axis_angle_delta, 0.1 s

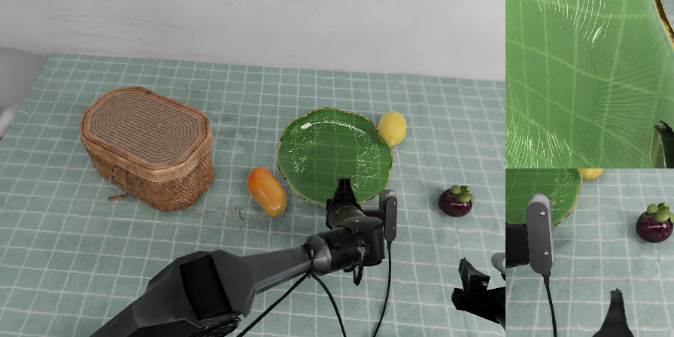R 218 -309 194, 82 2 -57, 2 -100 1, 56. L 392 -126 30, 66 6 -75, -74 -6 -67, 6. Camera -14 3 739, 56 6 -82, 10 -99 0

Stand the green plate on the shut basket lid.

right position: 0.0 0.0 0.0; gripper: 5.7
left position: -0.1 0.0 0.7; rotation: -0.35 -0.33 -0.88 0.1; gripper: 0.0
